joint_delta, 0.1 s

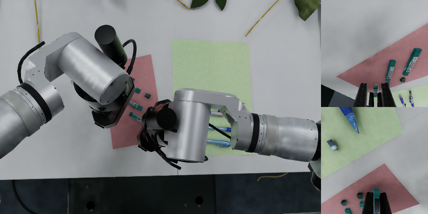R joints -52 -10 72 -79 -28 72 112, 217 66 31, 6 9 -99, -87 49 0, 9. L joints -39 45 -49 -92 61 66 -14, 254 139 53, -15 -27 -95, 87 -49 0, 21. Camera 142 201 860, 14 -19 -97, -1 -98 19

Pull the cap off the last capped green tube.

R480502524509483484520491 L500496498506498497502501
